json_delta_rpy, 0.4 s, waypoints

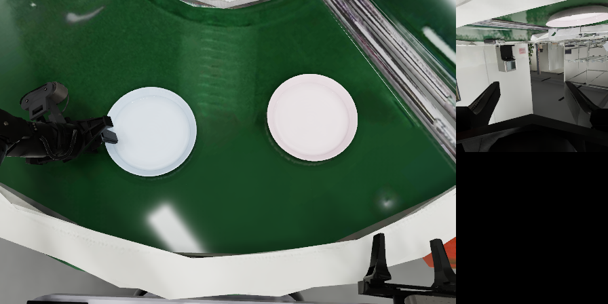R 196 -297 138, 99 -2 -17, 3 100 7, 86. L 348 238 24, 20 -41 -89, -35 82 -45, 43. Camera 153 8 865, 22 -1 -97, 6 -100 3

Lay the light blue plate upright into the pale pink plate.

{"left": {"position": {"x": 2.2, "y": -3.8, "z": -3.2}, "rotation": {"roll": -0.2, "pitch": -0.3, "yaw": 0.0}, "grip": 0.49}}
